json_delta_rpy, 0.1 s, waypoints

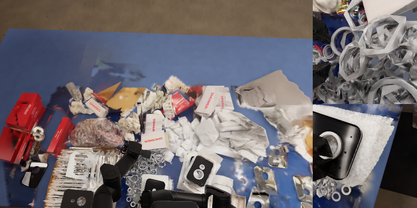R 210 96 113, 11 2 -99, -19 98 -1, 4. L 513 264 15, 15 26 -95, -97 21 -10, 38. Camera 67 52 1527, 49 1 -87, 4 -100 1

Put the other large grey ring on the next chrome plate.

{"right": {"position": {"x": 0.3, "y": 0.1, "z": -0.5}, "rotation": {"roll": 0.1, "pitch": 0.2, "yaw": -0.1}, "grip": 0.00}, "left": {"position": {"x": 0.6, "y": -2.9, "z": 0.2}, "rotation": {"roll": -0.3, "pitch": 0.0, "yaw": 0.0}, "grip": 0.42}}
